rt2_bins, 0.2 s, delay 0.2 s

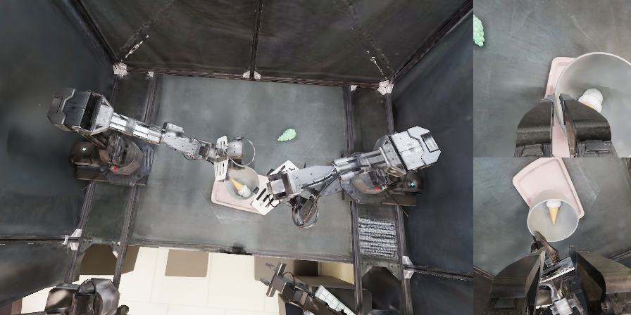R -121 -50 295, 11 16 -98, -80 60 1, 24. L -19 15 135, -3 -73 -69, -99 -6 10, 5. Camera -266 21 1058, 29 2 -96, 8 -100 1

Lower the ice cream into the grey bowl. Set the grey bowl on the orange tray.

0 128 128 128 128 128 128 151 129 128 127 128 128 128 255
